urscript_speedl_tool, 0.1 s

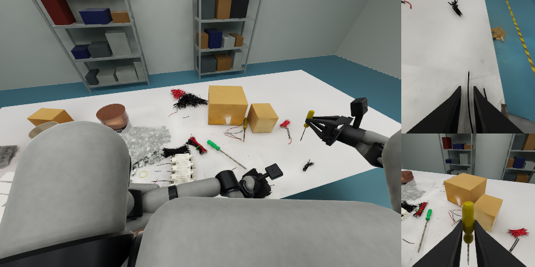R 393 330 379, -56 17 81, 82 1 57, 17. L 272 558 241, 78 59 21, 26 0 -97, 18. Base. Camera 573, 1 73 69, 100 -1 0

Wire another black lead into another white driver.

speedl(in_tool([0.000, 0.000, 0.000, 0.00, 0.00, 0.00]), a=5) # right
rq_move(255) # right
speedl(in_tool([-0.005, 0.008, 0.009, 0.00, 0.00, 0.00]), a=5) # left
rq_move(203) # left
set_base([0.000, 0.000, 0.00])
